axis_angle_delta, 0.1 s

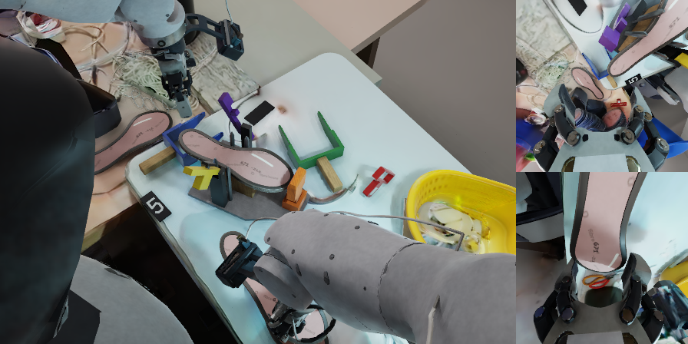R 289 -135 132, 6 1 -100, 99 -12 6, 80. L 512 226 208, 7 -10 -99, -76 -65 2, 102. Camera 16 -229 986, 46 28 -84, 52 -85 0

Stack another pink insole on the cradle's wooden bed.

right position: 0.4 2.3 4.8; rotation: 0.88 -0.39 0.28 10.9; gripper: 3.8
left position: 0.3 5.2 -3.6; rotation: 0.01 0.09 1.00 11.9; gripper: 10.3
